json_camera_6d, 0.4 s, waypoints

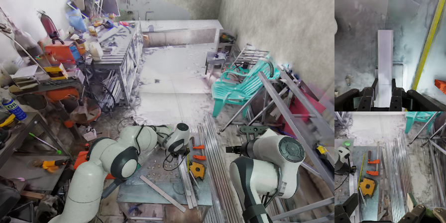R 341 185 784, 3 23 97, 100 1 -3, 88. L 90 335 1188, 2 70 71, 98 -14 12, 27. Camera 1107, -2 -70 -71
{"right": {"position": [0.341, 0.185, 0.784], "rotation": [0.015, -0.972, 0.233, 1.000, 0.008, -0.030], "gripper": 0.088}, "left": {"position": [0.090, 0.335, 1.188], "rotation": [-0.184, -0.697, 0.693, 0.983, -0.143, 0.117], "gripper": 0.027}}

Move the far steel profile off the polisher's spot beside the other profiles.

{"right": {"position": [0.341, 0.185, 0.784], "rotation": [0.015, -0.972, 0.232, 1.000, 0.008, -0.030], "gripper": 0.088}, "left": {"position": [0.089, 0.336, 1.185], "rotation": [-0.177, -0.694, 0.698, 0.984, -0.135, 0.115], "gripper": 0.044}}
